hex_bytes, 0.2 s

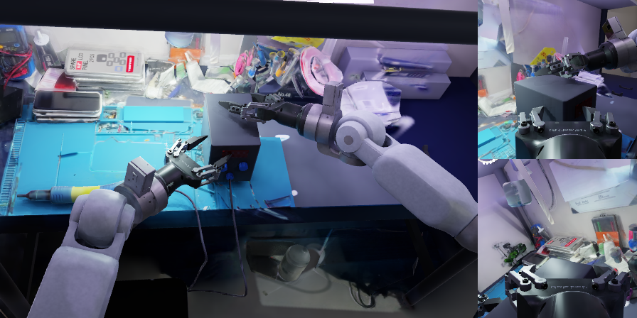R 86 709 698, -84 26 48, 55 41 73, 96. L 60 733 576, 63 18 75, 76 -1 -64, 67. Camera 864, 12 80 60, 99 -14 0

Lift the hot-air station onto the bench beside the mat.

7D99667B474B7F68021CB6878267B97EB74F7B8748
